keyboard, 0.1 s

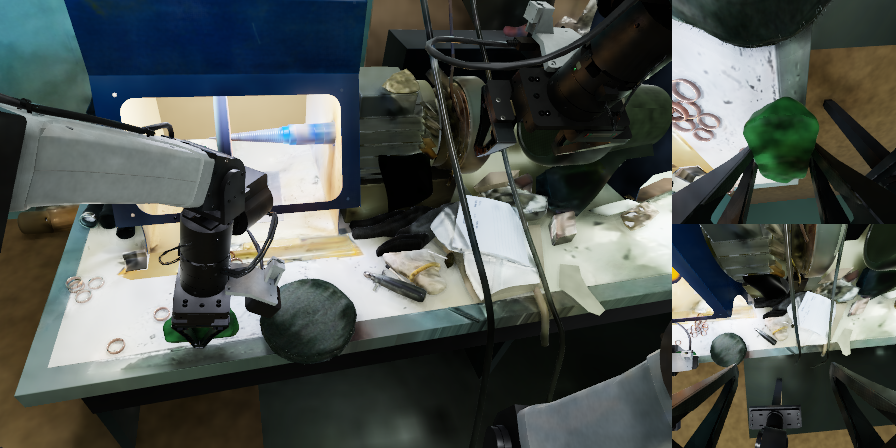R 234 227 404, -7 88 46, 99 0 15, 98. L -146 495 319, -15 99 -8, 18 -5 -98, 53. Camera 549, 6 67 74, 100 -9 0

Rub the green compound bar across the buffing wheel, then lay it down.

L> r1 w1 x4
